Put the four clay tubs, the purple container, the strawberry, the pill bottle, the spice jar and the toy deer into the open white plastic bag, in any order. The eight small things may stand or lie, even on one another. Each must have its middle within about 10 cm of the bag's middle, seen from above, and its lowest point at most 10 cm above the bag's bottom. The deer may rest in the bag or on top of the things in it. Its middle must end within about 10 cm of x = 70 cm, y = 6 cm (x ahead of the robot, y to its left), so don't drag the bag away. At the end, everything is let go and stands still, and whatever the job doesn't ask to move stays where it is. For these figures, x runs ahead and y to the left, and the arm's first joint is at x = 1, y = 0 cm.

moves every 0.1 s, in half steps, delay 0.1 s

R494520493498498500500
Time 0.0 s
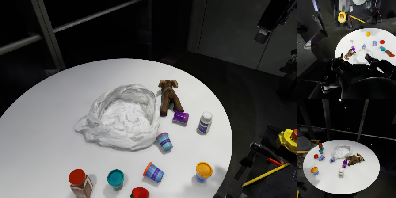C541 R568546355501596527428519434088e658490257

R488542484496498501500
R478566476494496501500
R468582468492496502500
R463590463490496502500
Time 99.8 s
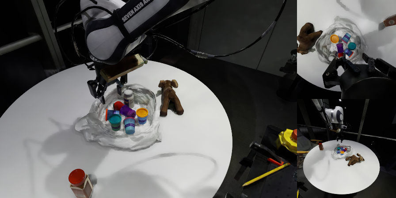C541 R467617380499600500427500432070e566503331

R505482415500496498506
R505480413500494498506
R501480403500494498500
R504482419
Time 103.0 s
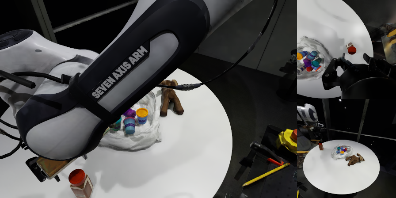C541 R451619315500600500435500424076e559501311

R509508496
R509504496
R509502496
R509502496
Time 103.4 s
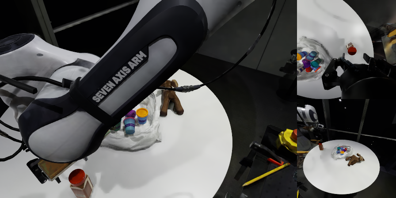C541 R451620315500600500435500424076e559501311

R509502496
R507500496
R507498496
R506496499
R504496499
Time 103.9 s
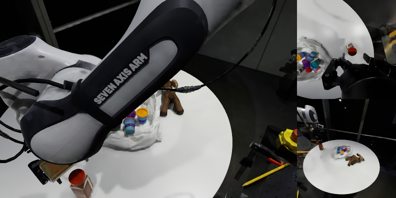C541 R452621315500600500436500423076e559502311

R504496499
R504496499
R504496499
R504496499
R504496499
R504494499
R502510500
R500526500
R500546500
R496560501500498498500
R495564503
R491562504
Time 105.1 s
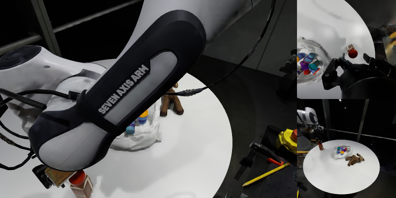C541 R453626314500600500436500423076e558503311

R489548507
R486536509
R486522509500502502460
R484512510502502502460
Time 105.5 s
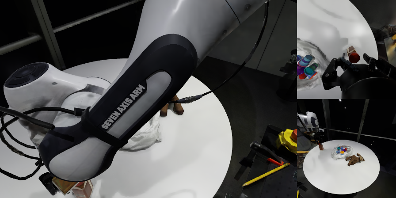C541 R453633314501600499437500423073e556506312

R485508507502502502460
R485506507502500500460
R487506507500500500460
R487506507500500500460
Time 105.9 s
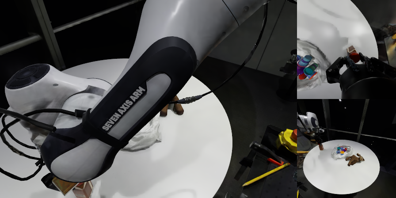C541 R453633314500600499436500423044e556506312

R487506507500500500460
R487506507500500500460
R487506507
R487506507
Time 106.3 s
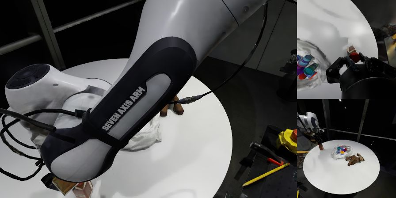C541 R453633314500600499436500423044e555506312

R491506504
R494506501
R498488500
R502470500
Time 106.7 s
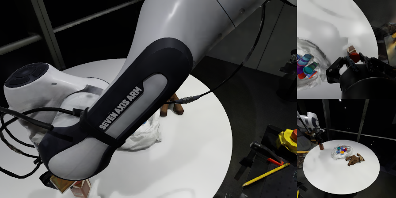C541 R451633315499600500436499423044e555507312

R517446529
R534424558
R549420579
R561424589
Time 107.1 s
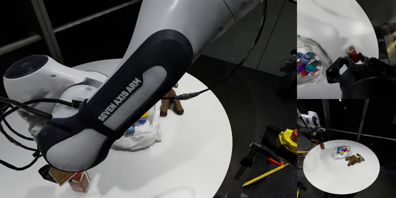C541 R451628322498600501435499424044e557505314

R572436582497496495490
R564454549497496495490
R565462543497496495490
R563464545497496495490
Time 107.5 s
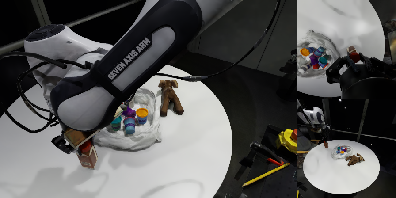C541 R456622335499600501434500424044e562501318

R568460556497496497490
R559464544495496497490
R562462550495496497490
R563462551495494497490
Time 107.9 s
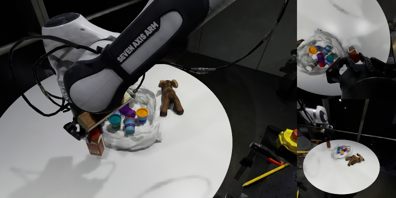C541 R461620345499600501434500425044e565498320

R567460559495494497490
R559464542495494497490
R560464546495496497490
R560464548497496497490
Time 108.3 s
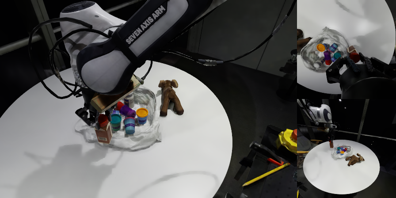C541 R466618355499600501435500424044e568497323

R564462557497496497490
R556466539495496497490
R557464543495496497490
R558464546495494497490
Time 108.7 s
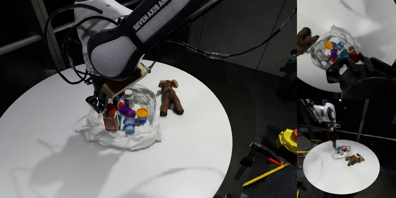C541 R471615366499600502434501425044e571495326

R561462554495494497490
R563460562495496497490
R564460566495496497490
R558462557496496499490
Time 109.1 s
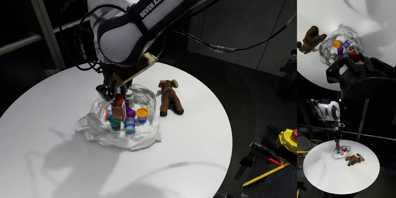C541 R478613378500600502434501424044e574494328

R554462558494496499490
R552462558494496499490
R543466546494494499490
R542468550494494499490
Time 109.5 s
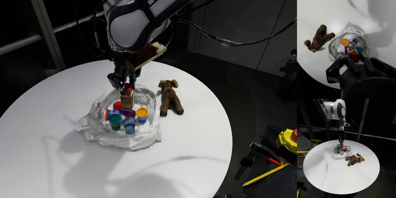C541 R484610389500600502434501425044e577494331

R542472552494494499490
R543478556494496499490
R542486558494496499490
R529490537494496499490
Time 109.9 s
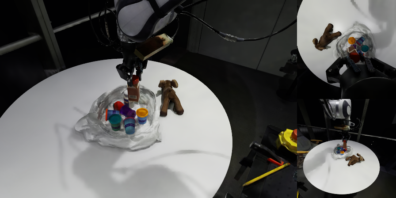C541 R489608398500600502435501424044e579494333

R520506526494496499490
R514516515494494499490
R508518510494494499490
R505520505494496501490
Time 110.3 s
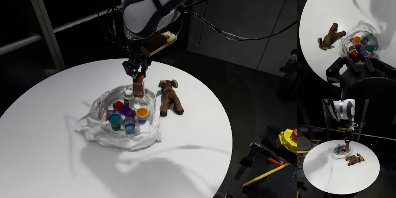C541 R494611404501600501435502424044e579495336

R500518502496496501490
R498514498497496503490
R496512499497496503490
R496510499499496504490
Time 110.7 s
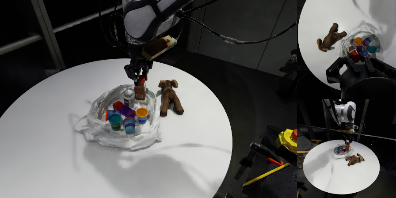C541 R494615405502600500435501424044e578497337

R496510499499496504490
R496510499499496504490
R498506498498496502490
R498502498
